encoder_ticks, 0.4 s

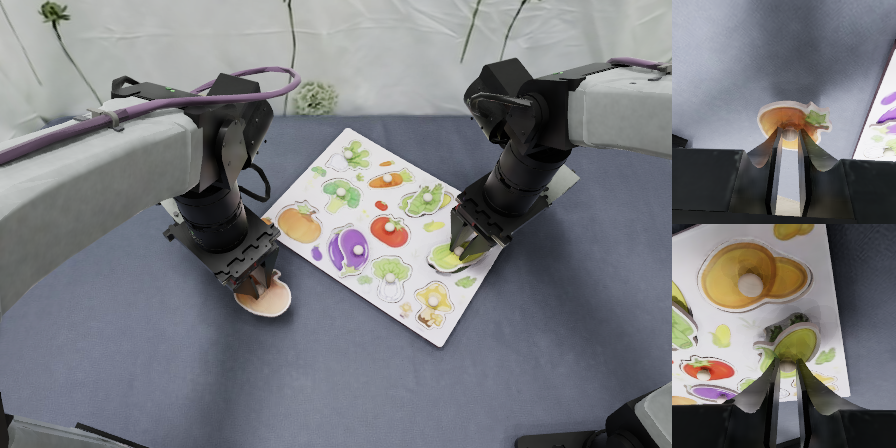R joints 17 100 61 -50 0 74, 265 -137 36, 1 0 -100, -85 -53 -1, 13. L joints -21 89 56 -56 0 -65, 215 134 64, 2 0 -100, 69 -72 1, 13. Camera -8 72 584, 50 -7 -86, -7 -100 4
2237,3183,2740,1474,2052,2894,13,1809,3062,2686,1410,2046,1311,13

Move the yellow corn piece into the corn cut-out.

2177,3189,2821,1390,2051,2840,0,1799,3217,2864,1386,2038,1369,0
